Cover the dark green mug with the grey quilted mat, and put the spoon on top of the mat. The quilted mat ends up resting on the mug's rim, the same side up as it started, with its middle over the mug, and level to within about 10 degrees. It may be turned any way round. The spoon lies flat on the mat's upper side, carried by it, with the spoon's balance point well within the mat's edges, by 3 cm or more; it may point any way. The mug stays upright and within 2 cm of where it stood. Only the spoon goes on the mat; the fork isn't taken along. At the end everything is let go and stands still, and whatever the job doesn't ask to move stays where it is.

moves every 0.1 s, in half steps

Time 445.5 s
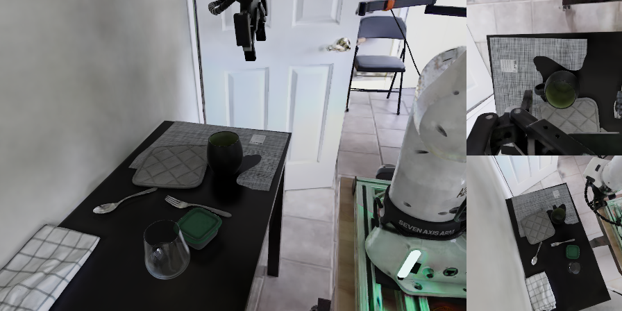C534 R510552425512597519468522408083e602472346

R492524517491506508495
R484546534483510514495
R481556541478512517500
R476568551473514520495
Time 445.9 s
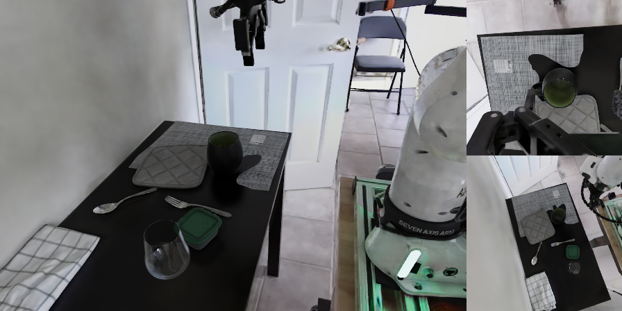C534 R509557428508599512463514408077e599471349

R471572555472514523495
R472562552475512521495
R470564556474514522495
R466564558472514523495
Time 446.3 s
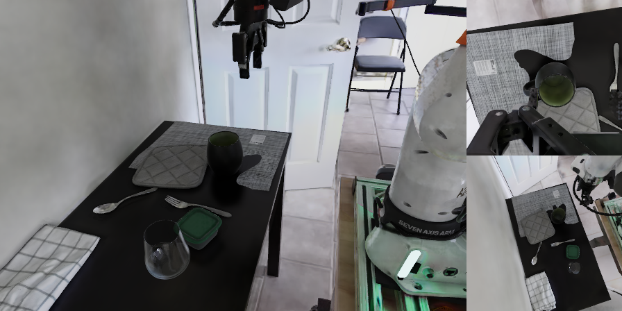C534 R507568434498600499456498410069e592470355

R467556555475512521495
R466558561475514521494
R461562564475514524494
R462556559478512522494
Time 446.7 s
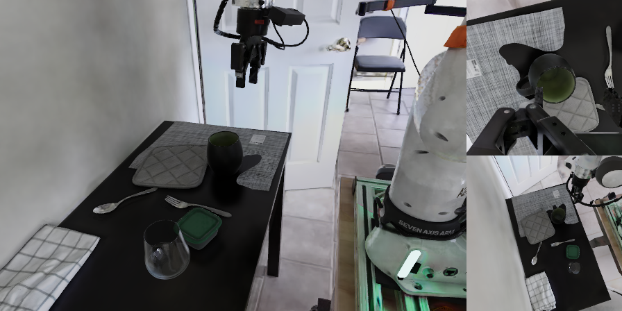C534 R504577441486598485450480415061e583469363

R464562565478512522494
R461564569475514521495
R462558563479512519500
R464564569479512519495
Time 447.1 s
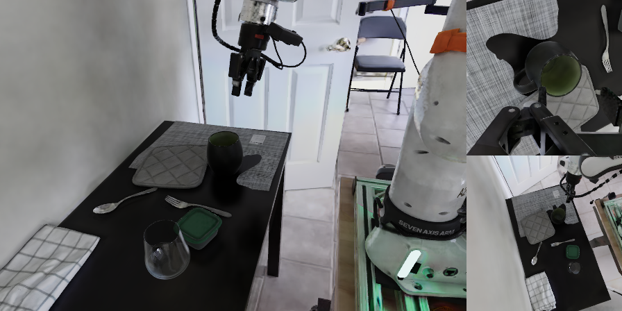C534 R501586448474593475447465423055e571470372

R464566569475512521495
R469558561476510518500
R472562566474510519495
R470564570474512519495
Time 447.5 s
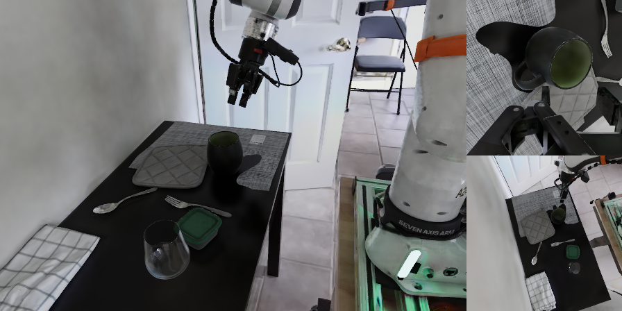C534 R497595455463587466446451432048e558476381

R471558565477510520500
R470564568475512521495
R466566568475512524495
R467560563477510523495
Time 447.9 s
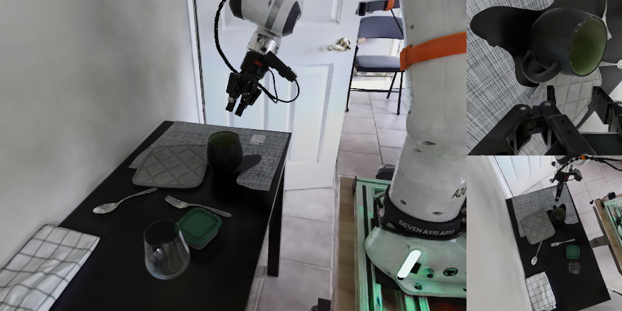C534 R494605462453578459446438443040e548484393

R466564565475510524495
R465562564475510524495
R464556562477510523495
R473540549482506517500
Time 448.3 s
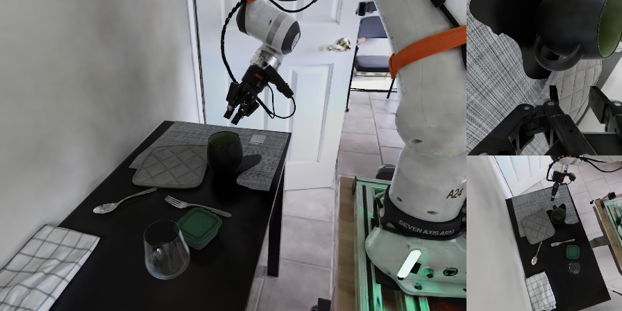C534 R492613468444569454449428453035e543495404

R474532544486506514494
R474522536488506515494
R473516535488506515495
R478514531488506515500
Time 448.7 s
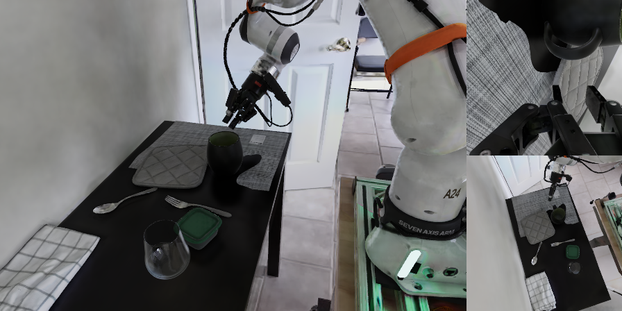C534 R490619473439563452452422460029e542503412

R481510529489504512500
R484508527491504511500
R483506525492504510500
R482506524492504510500
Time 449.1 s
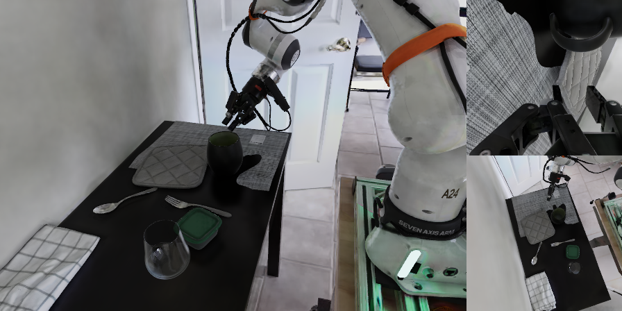C534 R489622475436559451454419463029e543508415

R482506524492506510500
R484502520491504508500
R487496516493504507500
R487492513494502506500
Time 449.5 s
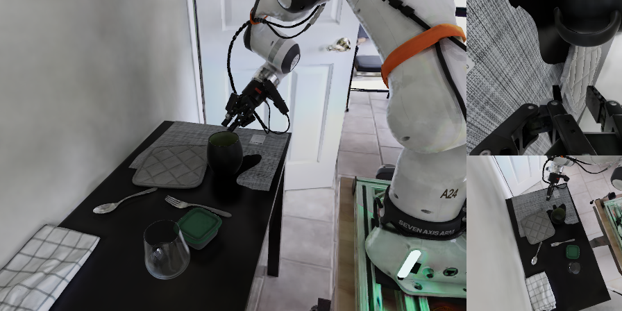C534 R488624477434556450455417466029e543511418

R488488510496504505500
R488486510496504505500
R489486509496504505500
R491490508
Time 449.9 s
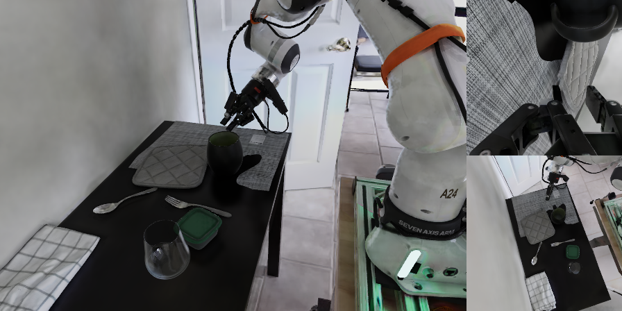C534 R487623478433555450456416467029e543512418

R494494506
R498498504
hold
hold
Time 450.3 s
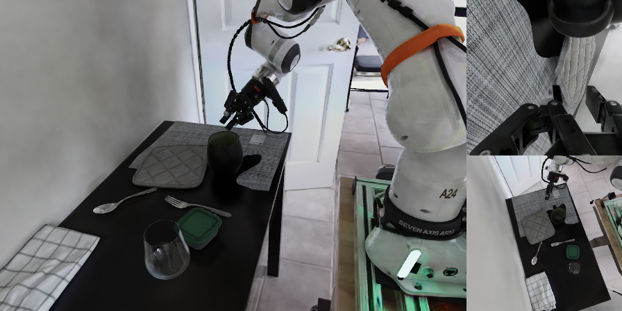C534 R487623478432554450457416468029e544512419

hold
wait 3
R485524488498500504500
R469546478494500509500
R471548478494498509500
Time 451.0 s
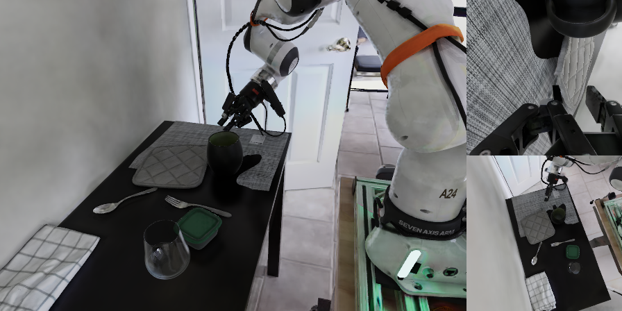C534 R484625477431551449458414470029e543514419

R466558474494498509500
R467556479495498511500
R473542484498498511500
R470530484501498509500
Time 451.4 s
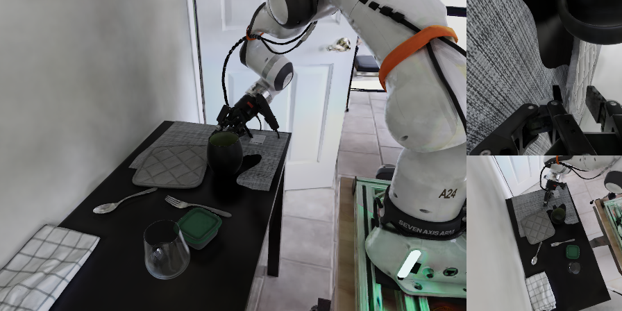C534 R479632472429546447461411475029e542519422

R472520483503498508500
R472512483503498505500
R480508487505498504500
R483508489506498501500
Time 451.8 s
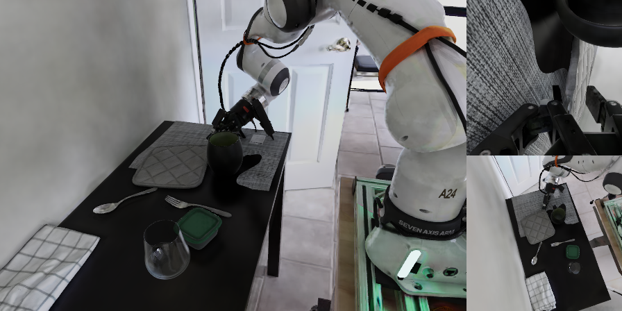C534 R475633470428543446464410476029e541521422

R485510491507498500500
R483512489509500499500
R482512488509500499500
R484514487509500499500
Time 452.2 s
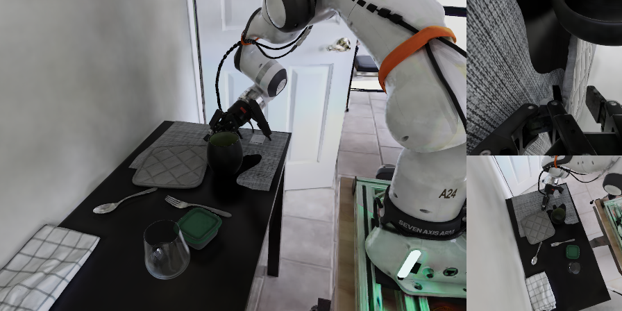C534 R472633469428543446464410476029e540521422

R485514484508500497500
R491514487508500497500
R495514489508500497500
R500512493508500497500
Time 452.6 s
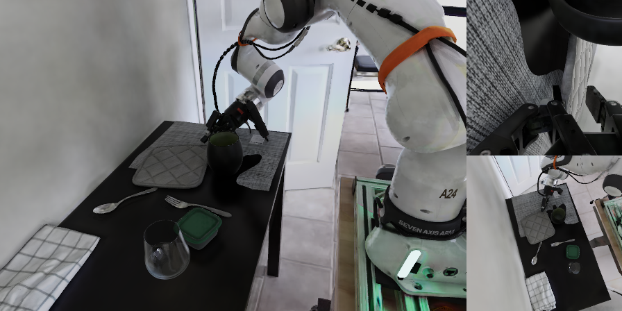C534 R470634468428543445465410475029e539521421

R503512493506502498500
R504512495506502498500
R504512495506502498500
R503508493506500498500
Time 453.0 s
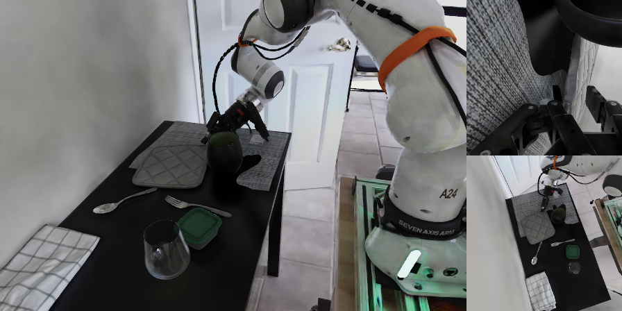C534 R471635468428544446464410475029e539521421

R501504494
R501502494
R501502494
R501500494
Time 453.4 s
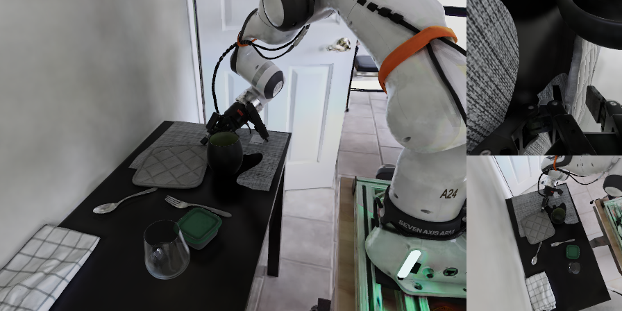C534 R470635467428545447464411473029e539520420

R502500496
R503500498
R504500499
R504500502
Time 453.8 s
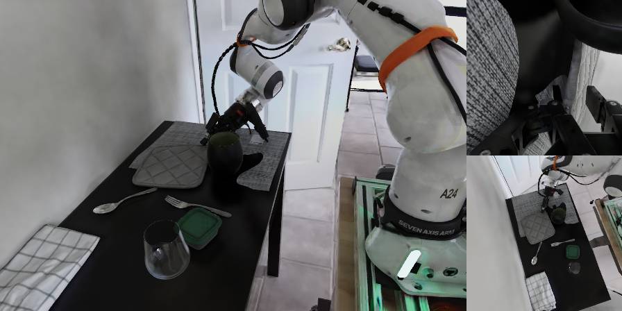C534 R470635467428545447464411473029e539520420

R504500502
R504500502
R504500502
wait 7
R494500494
R488500489
R484500487
R479500483
R479500483
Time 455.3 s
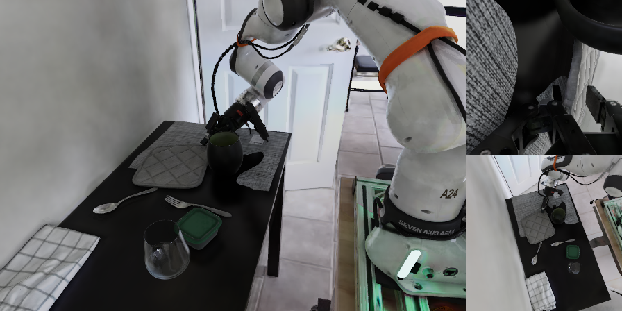C534 R470635466429546447464411473029e538520420

R480500484
R483498489500502500471
R487498492500502500471
R489496495500502500472
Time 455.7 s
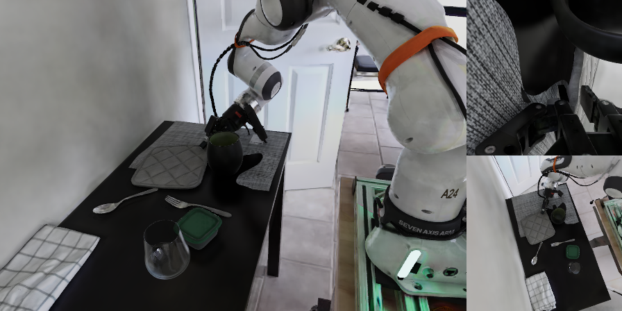C534 R469636464429546446463411473015e537520419

R489490502501502502482
R484476508493504507487
R476462511483506511488
R472448516477506515489
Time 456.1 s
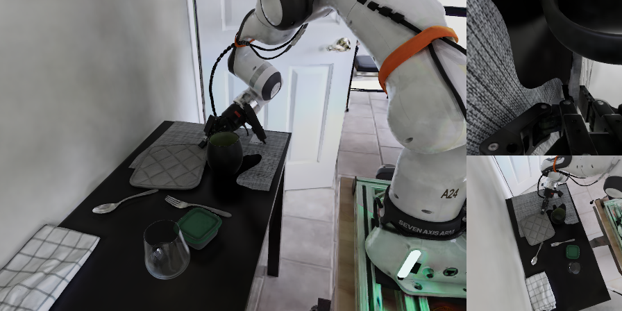C534 R468633464427542445465409476009e538520419

R469440523471506517490
R472428526472506516491
R473422528474504515492
R475402524480504513493
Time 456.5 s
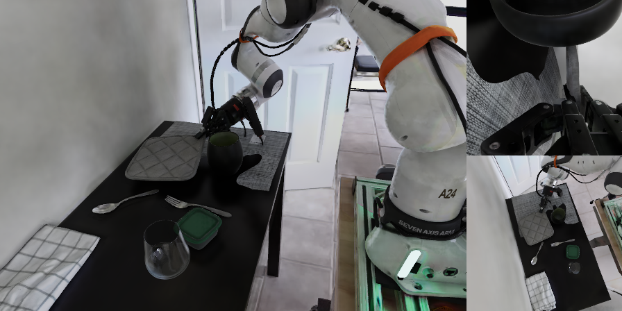C534 R465625465424532443471405487006e541519421

R478384522485502510493
R484364515488502508493
R489346512492502506493
R493376507493502504493
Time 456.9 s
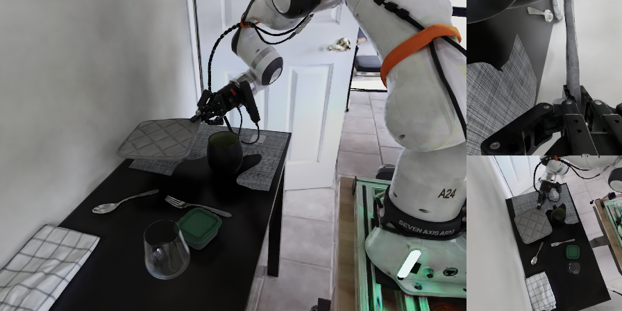C534 R463612467423528443473404490006e542516420

R500414500494502502493
R506452494494500502493
R506476491493498500493
R504486492493498500493
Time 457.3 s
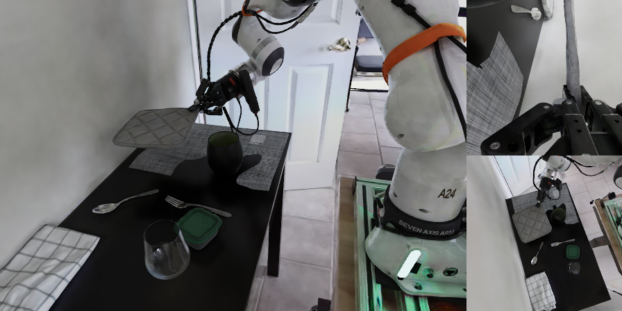C534 R462604468422527444474404490006e544510418

R504484495494498502493
R503482498
R504486499
R504488502
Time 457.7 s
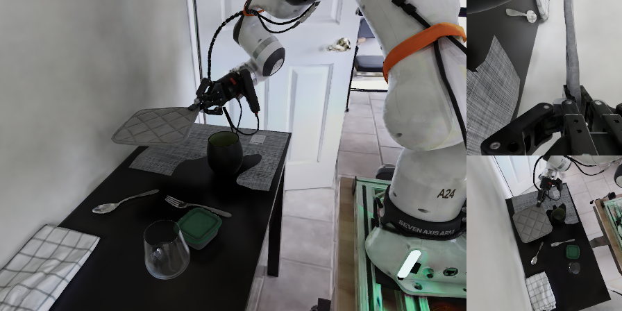C534 R463602467422525443475403493006e545510418

R501494502
hold
hold
R497502499
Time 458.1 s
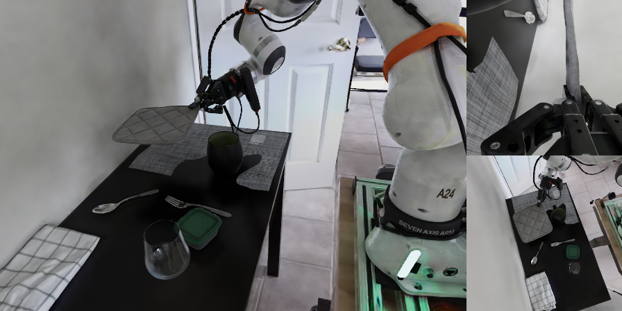C534 R463601467422525442475403493006e545510418

R498504501
R499504503
R499504503
R499504503
R499504503
R499504503
R499504503
R508494476502510499493
R515484450502520499493
R523474425502530499493
R518470433503528501493
